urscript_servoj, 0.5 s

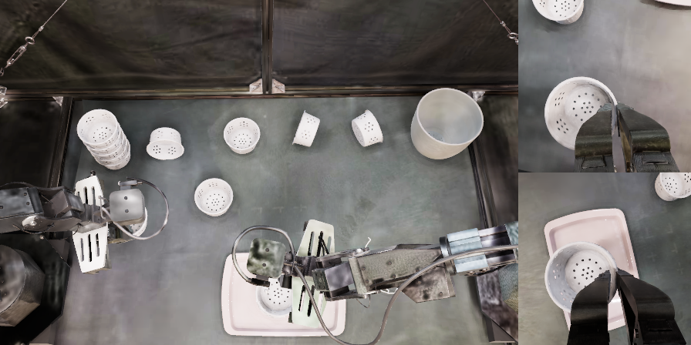R joints 6 6 21 -20 41 30, 6 -20 132, 19 42 -89, 97 -21 10, 2. L joints 24 -32 62 -6 36 17, 83 247 97, 8 -40 -91, -98 -18 -1, 1. Camera -172 11 955, 40 1 -92, 0 -100 -1
servoj([0.1109, 0.0968, 0.3596, -0.3559, 0.7157, 0.5304]) # right
rq_move(249) # right
servoj([0.4138, -0.5520, 1.0790, -0.1048, 0.6220, 0.2882]) # left
rq_move(250) # left

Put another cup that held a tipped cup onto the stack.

servoj([0.0132, 0.1014, 0.3746, -0.1106, 0.6584, 0.3300]) # right
rq_move(147) # right
servoj([0.2327, -0.5708, 0.9110, -0.1659, 0.8029, 0.2373]) # left
rq_move(255) # left
